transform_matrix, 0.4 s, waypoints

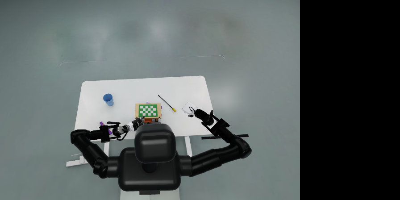R 389 -286 169, -10 14 -98, 81 59 0, 29, tips -45 122 184, -47 172 203, -49 123 148, -68 130 138, -88 137 128. L 373 38 155, 69 -70 17, 25 1 -97, 11, tips 36 116 189, 39 166 199, 43 125 148, 65 130 140, 85 134 133. Camera -90 -7 1309, 47 0 -88, -1 -100 0
right matrix: -0.577 0.811 -0.103 0.389 0.798 0.586 0.144 -0.286 0.177 0.001 -0.984 0.169; gripper: 0.029; thumb: -0.045 0.122 0.184; index: -0.047 0.172 0.203; middle: -0.049 0.123 0.148; ring: -0.068 0.130 0.138; little: -0.088 0.137 0.128
left matrix: -0.676 0.245 0.694 0.373 -0.715 0.005 -0.699 0.038 -0.175 -0.969 0.172 0.155; gripper: 0.011; thumb: 0.036 0.116 0.189; index: 0.039 0.166 0.199; middle: 0.043 0.125 0.148; ring: 0.065 0.130 0.140; little: 0.085 0.134 0.133

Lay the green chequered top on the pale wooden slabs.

right matrix: -0.577 0.810 -0.103 0.389 0.797 0.586 0.144 -0.286 0.177 0.001 -0.984 0.169; gripper: 0.036; thumb: -0.045 0.123 0.184
left matrix: -0.683 0.237 0.691 0.374 -0.710 0.002 -0.704 0.038 -0.168 -0.972 0.167 0.146; gripper: 0.000
